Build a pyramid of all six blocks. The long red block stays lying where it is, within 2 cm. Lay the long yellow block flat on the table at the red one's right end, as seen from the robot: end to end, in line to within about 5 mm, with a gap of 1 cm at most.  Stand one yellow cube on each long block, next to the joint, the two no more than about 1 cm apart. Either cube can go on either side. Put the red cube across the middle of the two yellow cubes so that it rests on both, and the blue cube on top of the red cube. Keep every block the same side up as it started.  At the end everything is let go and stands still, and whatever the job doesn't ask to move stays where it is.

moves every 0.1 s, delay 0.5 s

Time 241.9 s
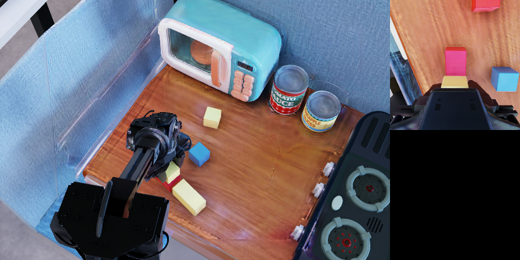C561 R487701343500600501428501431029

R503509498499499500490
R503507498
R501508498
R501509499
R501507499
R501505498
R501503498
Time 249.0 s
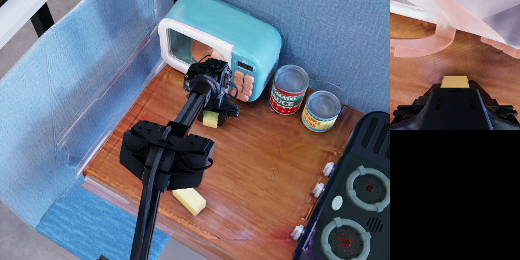C561 R508712376500600500404500528029

R520468474501481500490
R527473461501479499490
R529477453501476498490
R512483449501474499490
R498486448501472499490
R477491456501471499490
R462494465501472499490
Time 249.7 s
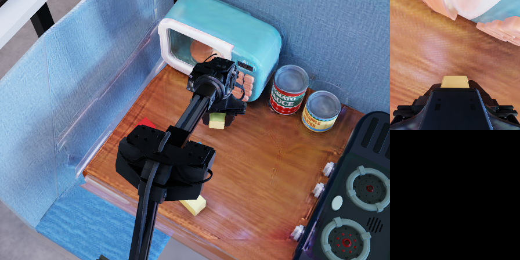C561 R512704369500600500400500505029

R459498473501475499490
R461501480502478499490
R475503485501483499490
R485503490501486499490
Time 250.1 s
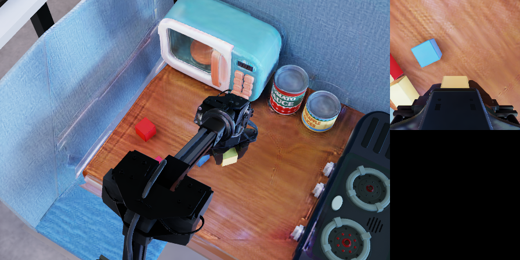C561 R513700348500600500406499465029

R494501496501493499490
R498499499
R501498501
hold
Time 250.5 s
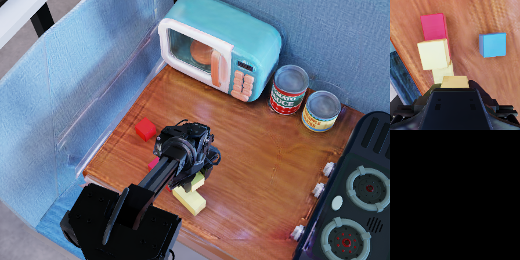C561 R498701337500600500422500438029

hold
hold
hold
hold
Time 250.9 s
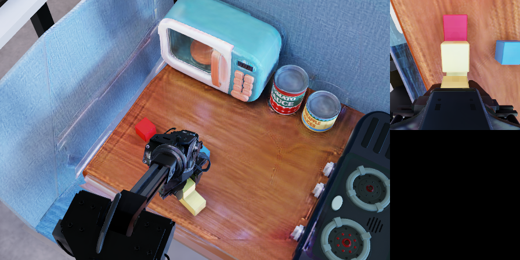C561 R495702335500600500427500431029

hold
hold
R498504501
R498507501
R497508501499500500490
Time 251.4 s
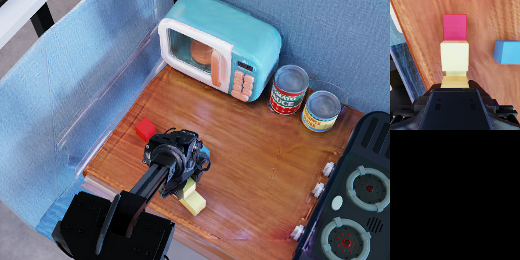C561 R495701335500600501427501431029

R497509500
R497509500498501500490
R498509500
R499509499
R500507499
R499504498
